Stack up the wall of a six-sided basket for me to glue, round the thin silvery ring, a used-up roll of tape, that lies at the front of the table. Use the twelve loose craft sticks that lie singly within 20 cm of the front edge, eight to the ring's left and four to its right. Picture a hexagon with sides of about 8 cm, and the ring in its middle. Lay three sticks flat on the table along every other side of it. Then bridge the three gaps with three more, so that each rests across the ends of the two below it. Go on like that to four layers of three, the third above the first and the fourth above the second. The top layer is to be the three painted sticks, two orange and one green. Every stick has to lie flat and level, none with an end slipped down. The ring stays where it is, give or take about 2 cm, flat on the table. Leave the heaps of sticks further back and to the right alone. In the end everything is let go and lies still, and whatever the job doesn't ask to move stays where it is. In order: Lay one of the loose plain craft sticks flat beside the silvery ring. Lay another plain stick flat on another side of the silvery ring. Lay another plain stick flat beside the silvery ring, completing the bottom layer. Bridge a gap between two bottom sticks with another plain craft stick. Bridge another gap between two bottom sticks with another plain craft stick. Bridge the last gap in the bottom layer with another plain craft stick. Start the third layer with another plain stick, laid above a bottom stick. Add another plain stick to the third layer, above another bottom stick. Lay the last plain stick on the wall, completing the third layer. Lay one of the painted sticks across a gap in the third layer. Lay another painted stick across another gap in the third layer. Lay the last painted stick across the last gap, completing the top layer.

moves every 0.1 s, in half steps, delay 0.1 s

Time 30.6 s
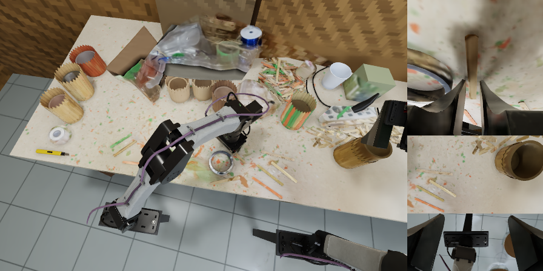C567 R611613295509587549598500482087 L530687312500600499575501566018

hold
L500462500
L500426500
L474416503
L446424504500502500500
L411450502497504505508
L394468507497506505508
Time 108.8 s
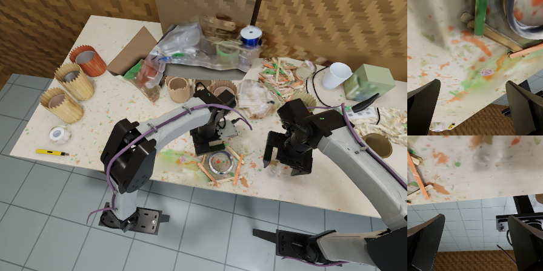C567 R562662289500600500595500468086 L490673316497600496523497403087

L421458502507508493500
L419456502507508495500
L416460499505508495500
L420462498505508495500
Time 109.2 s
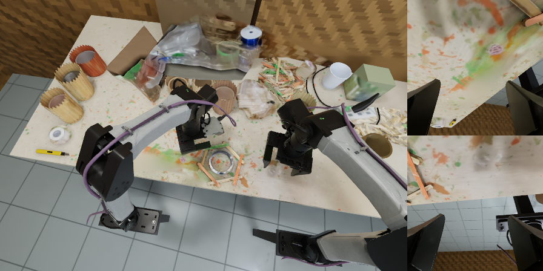C567 R562662289500600500595500468086 L478669316499600498523498403087

L438470497504508497500
L448472493502510498500
L452476490500510500500
L449476487500508500500
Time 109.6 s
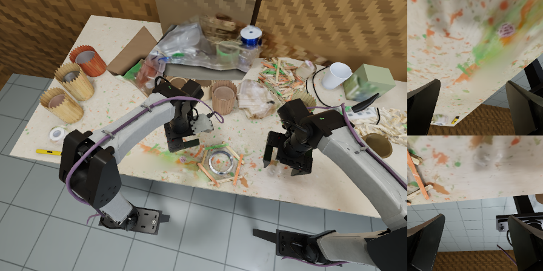C567 R562662289500600500595500468086 L471666317500600499522499402087

L450474485500506500500
L456474484500506500500
L460476483498506500500
L460478481498506500500
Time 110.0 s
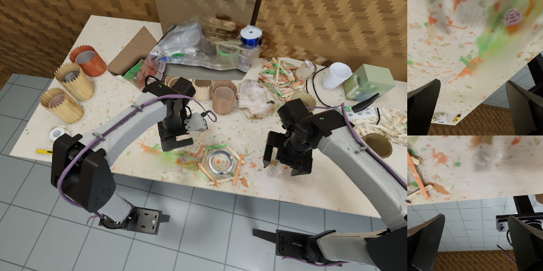C567 R562662289500600500595500468086 L467665318501600500522500402087

L462480480498506500500
L462480480
L466480482
L472482481
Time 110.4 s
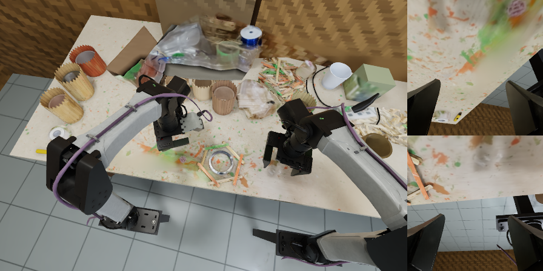C567 R562662289500600500595500468086 L464664318501600500522500402087

L478484480
L480484481
L480486481
L482486481
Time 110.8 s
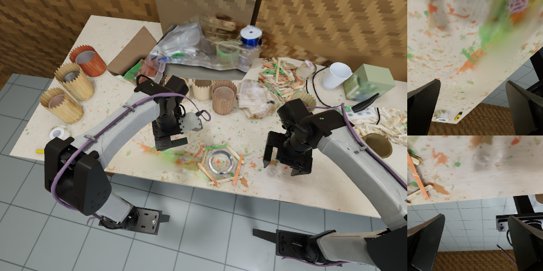C567 R562662289500600500595500468086 L463664317500600500521500402087

L485486484
L490492490
L495498495
L497502496
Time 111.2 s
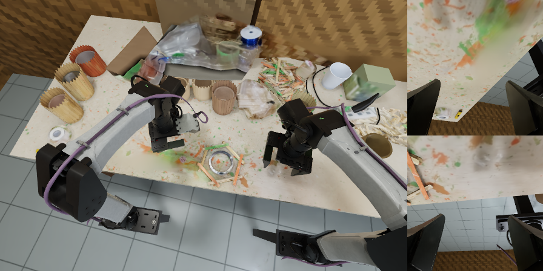C567 R562662289500600500595500468086 L461662315500600500519500402087

hold
hold
hold
hold
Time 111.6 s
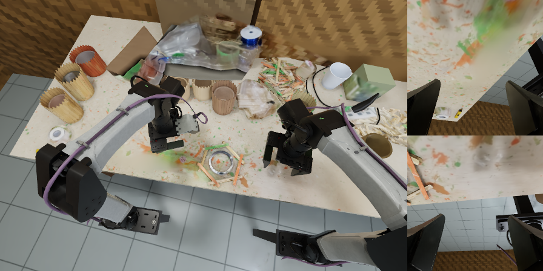C567 R562662289500600500595500468086 L461662315500600499519499402087

hold
hold
hold
hold
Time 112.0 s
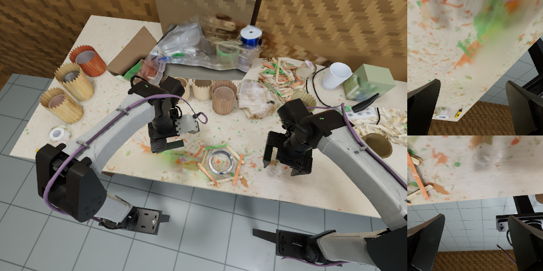C567 R562662289500600500595500468086 L461662315500600499519499402087

hold
hold
hold
hold
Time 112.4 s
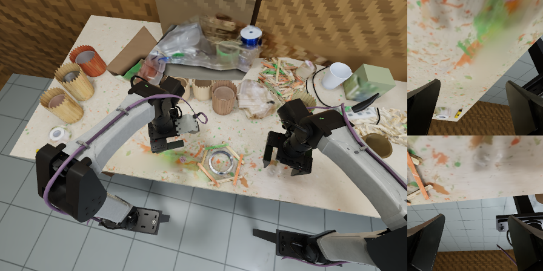C567 R562662289500600500595500468086 L461662315500600499519499402087

done
